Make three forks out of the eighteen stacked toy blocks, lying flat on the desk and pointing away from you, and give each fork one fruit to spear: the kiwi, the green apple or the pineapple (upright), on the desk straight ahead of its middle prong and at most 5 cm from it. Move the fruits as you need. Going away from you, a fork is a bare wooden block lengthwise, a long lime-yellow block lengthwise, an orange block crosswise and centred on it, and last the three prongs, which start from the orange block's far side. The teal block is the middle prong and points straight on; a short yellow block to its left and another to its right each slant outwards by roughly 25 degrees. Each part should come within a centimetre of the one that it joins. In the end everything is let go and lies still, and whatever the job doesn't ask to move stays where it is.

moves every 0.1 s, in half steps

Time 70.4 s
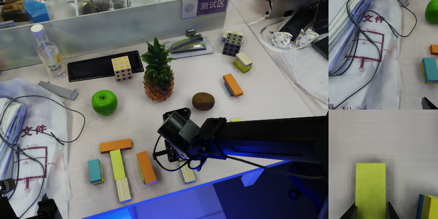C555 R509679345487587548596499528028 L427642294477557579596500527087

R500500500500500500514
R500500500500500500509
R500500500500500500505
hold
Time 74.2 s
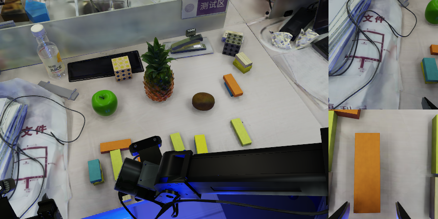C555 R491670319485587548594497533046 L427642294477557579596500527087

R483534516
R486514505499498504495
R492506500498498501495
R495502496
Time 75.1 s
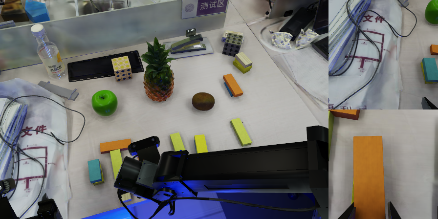C555 R490673320485586548594498533030 L427642294477557579596500527087

R495500496498498501485
R495500496498498501487
R497500497498498501487
R497500497498498501487
R496484499
R498468501
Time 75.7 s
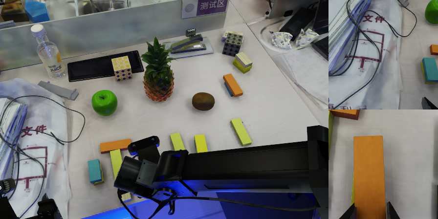C555 R490672320485586548594497534029 L427642294477557579596500527087

R512464530498480501490
R527468559499462502490
R538484589499426502490
R536494597501396502490
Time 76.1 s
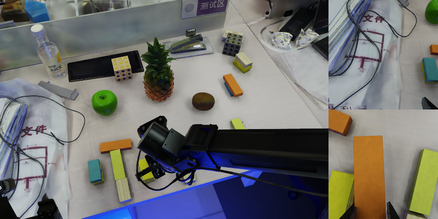C555 R498669333474588540582498558029 L427642294477557579596500527087

R529498591501376502490
R525496584505370505490
R524500579503368505490
R531506577501370504490
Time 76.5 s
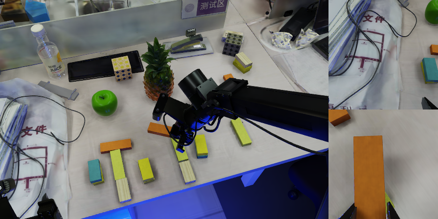C555 R505670353454588511522499597029 L427642294477557579596500527087

R532512565501390504490
R530516550498412506490
R515530521498444506490
R504542499496468507490
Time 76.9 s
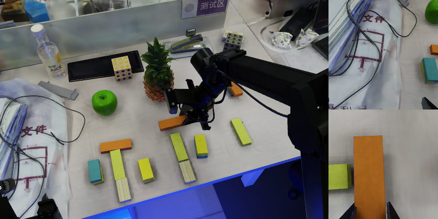C555 R512676364455589490477499597029 L427642294477557579596500527087

R494534484496484507490
R493522481497492510490
R491506487497496510490
R493498494498498506490
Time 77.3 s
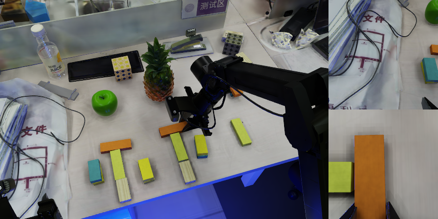C555 R512680362454588487473500596028 L427642294477557579596500527087

R493496494
R493496494
R495496495
R493496496
R493496494
R495496495
R493496494
R493496494
R493496494
R495496495
R495496495
R493496494
R493496496
R495496496
R495496495
R495496495
R495496495
R495496495
R495496495
R495496495
R493496496
R495496496
R495496496
R495496496
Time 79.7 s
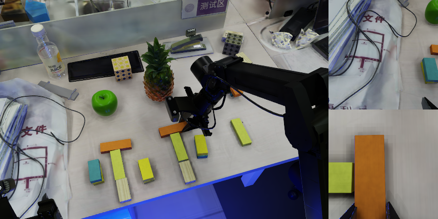C555 R512680361454588487473500596028 L427642294477557579596500527087

R495496496499500504514
R495496496499500504509
R497496497499500504505
R496494501
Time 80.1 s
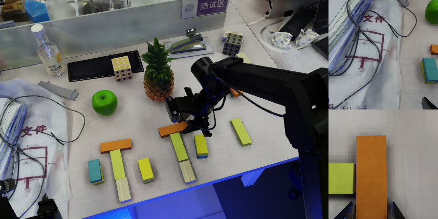C555 R511681361453587487473500596037 L427642294477557579596500527087

R496494499
R496494499
R506478502
R515462504
R544436520499526502510
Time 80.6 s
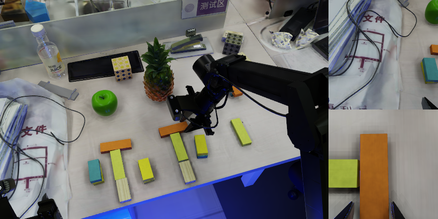C555 R514677361453587487474500597038 L427642294477557579596500527087

R566420533499552502510
R588432549499586502506
R600452560499608502500
R602472567499618502500
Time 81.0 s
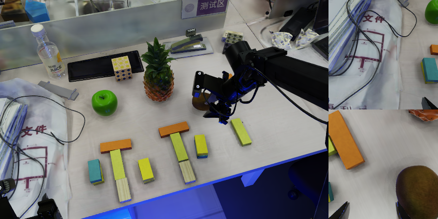C555 R531666370453587513527500596046 L427642294477557579596500527087

R601478571501620502500
R601486571501616502500
R601490571501612504500
R589492562503590503500
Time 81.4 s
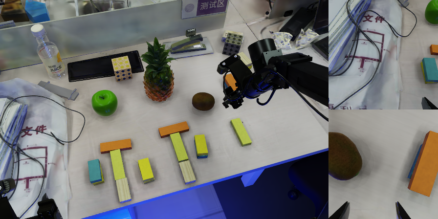C555 R550665381473588539582500557046 L427642294477557579596500527087

R577492552503570503500
R552492539503544503500
R537492531504526501500
R518494519504512501500
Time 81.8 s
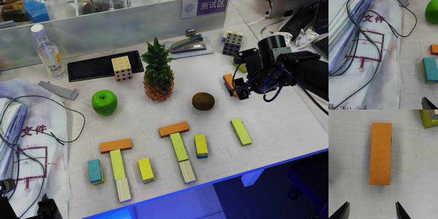C555 R559665386484588545594500534046 L427642294477557579596500527087

R509494513504506499500
R503494511
R501494511
R501494511
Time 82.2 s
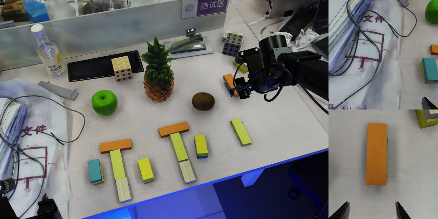C555 R560665387484588546594500533046 L427642294477557579596500527087

R501494511
R501494511
R501494511
R501494511
R501494511
R502494509
R500496506
R501498504
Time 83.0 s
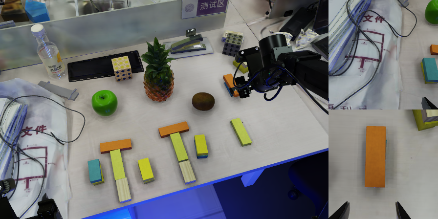C555 R560664388485587547595499532046 L427642294477557579596500527087

R501498504
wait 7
R497516512
R492532521
R488550530
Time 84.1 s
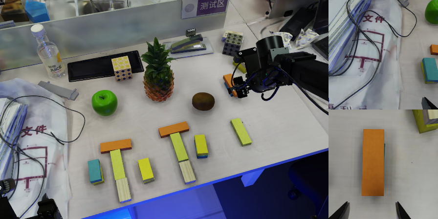C555 R559668390485587547595499532046 L427642294477557579596500527087

R487556534
R488546528
R492530521
R494510513502500501495
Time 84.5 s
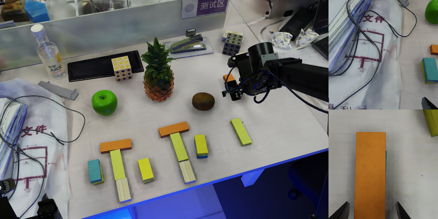C555 R558677395485587547595499532045 L427642294477557579596500527087

R496502505502500501495
hold
hold
hold
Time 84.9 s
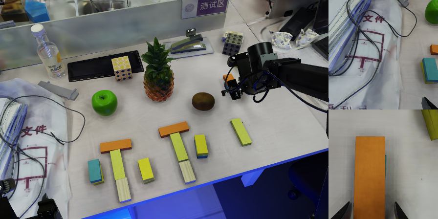C555 R558677395485587547595499532041 L427642294477557579596500527087

hold
R499500498498500499474
R501500498498500499474
R501500498498500499485
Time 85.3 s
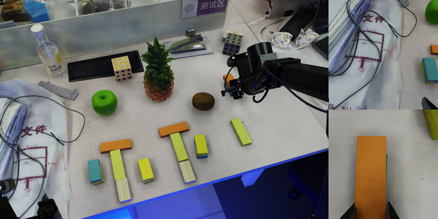C555 R557677395485587547595499532028 L427642294477557579596500527087

R501500498500500500488
R501500498500500500488
R500500500500500500488
R501482498
R501464498
R500442479500464500490
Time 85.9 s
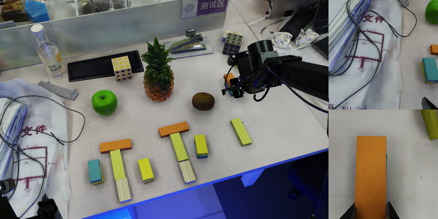C555 R557674395484587546594499535028 L427642294477557579596500527087

R500428463500428500490
R499444444500398500490
R498464433501384498490
R493488428498376499490
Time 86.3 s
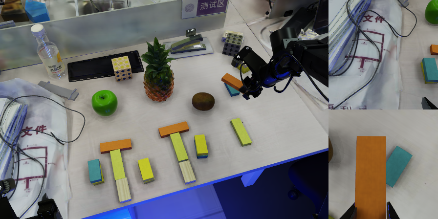C555 R558664387462587530559498580028 L427642294477557579596500527087

R491500427498374501490
R493534436498376501490
R493556448498376501490
R493566465499410504490
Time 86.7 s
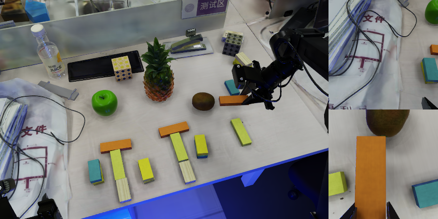C555 R558671378453588495490500600028 L427642294477557579596500527087

R495566472498442506490
R497544481498472506490
R500530479499488504490
R498510485
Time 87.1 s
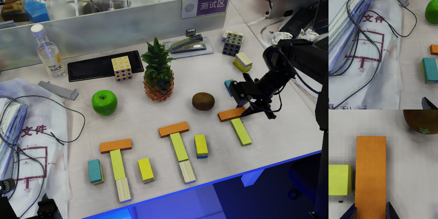C555 R558680375453587487472500596028 L427642294477557579596500527087

R498500491
R498496491
R498496491
R498496491
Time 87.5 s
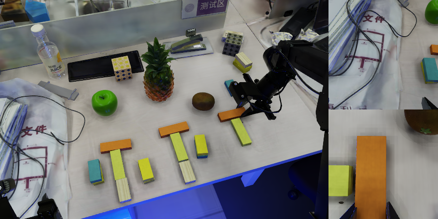C555 R558681375453587487472499596028 L427642294477557579596500527087

R500496492
R500496492
R500496494
R500496494
R500496494
R500496494
R500496494
R500496494
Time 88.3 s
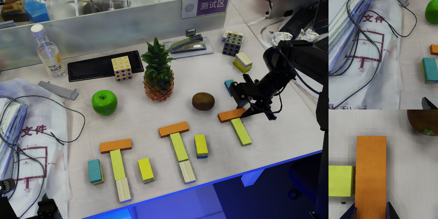C555 R558680375453587486472500596028 L427642294477557579596500527087

R499498498
hold
hold
hold
R498498499499502502514
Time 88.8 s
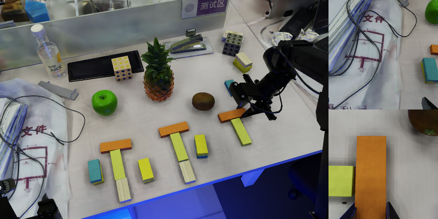C555 R558680374453587486472500596029 L427642294477557579596500527087

R498498499499500502509
R498498499499500502505
hold
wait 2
R507480504
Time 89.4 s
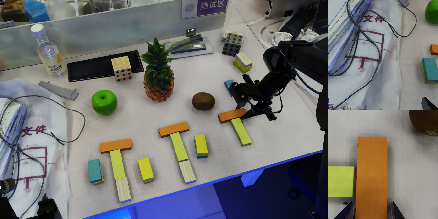C555 R558680374453587486472500596037 L427642294477557579596500527087

R517464507
R520448518499538502510
R522440525498574501510
R507446541499602502506
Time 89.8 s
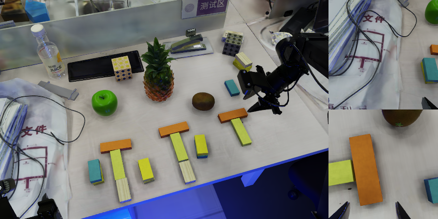C555 R562670377451587500499500600045 L427642294477557579596500527087

R496460553499614502500
R484474558499620504500
R485478562499624502500
R485488569502622501500
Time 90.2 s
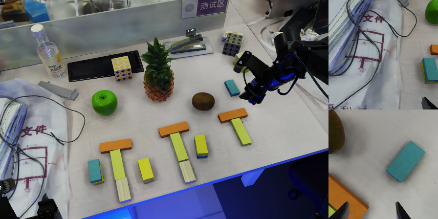C555 R559666386463588531565501576046 L427642294477557579596500527087

R487494571502620501500
R493506554504590501500
R502516540504562501500
R506514524504534501500
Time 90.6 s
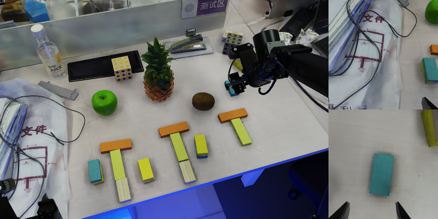C555 R557667393482588545593501537046 L427642294477557579596500527087

R508508515502518499500
R503500511504506499500
R503500511
R503500511
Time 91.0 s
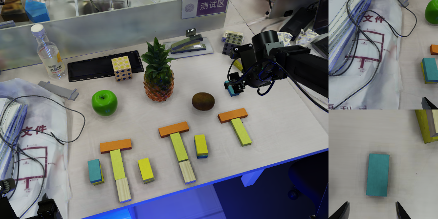C555 R557667394483588545594501533046 L427642294477557579596500527087

R504500509
R504500509
R504500507
R502502507
R502502507
R502500507
R503502505
R503502505
R502502507
R502500507
R502500507
R502500507
R502500507
